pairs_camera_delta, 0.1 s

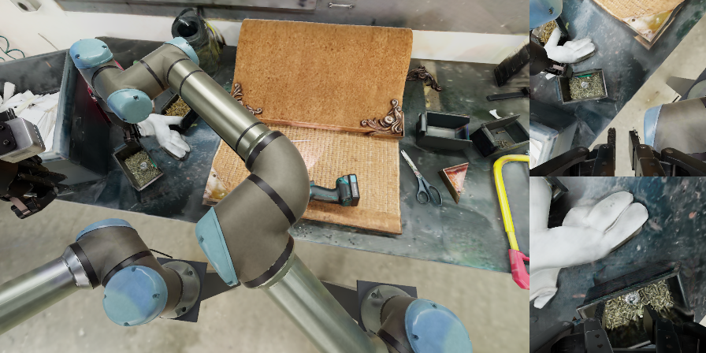R -418 -115 765, -15 48 86, 31 85 -42, 43. L -376 13 419, -9 19 98, 48 87 -12, 16. Camera 767, -6 -37 -93

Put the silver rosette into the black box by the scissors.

R: position x=-6 y=+23 z=+0 rotation rx=+2.1 ry=-2.9 rz=-7.1 | L: position x=+0 y=+0 z=+0 rotation rx=+0.0 ry=+0.0 rz=-0.1 grip=+1
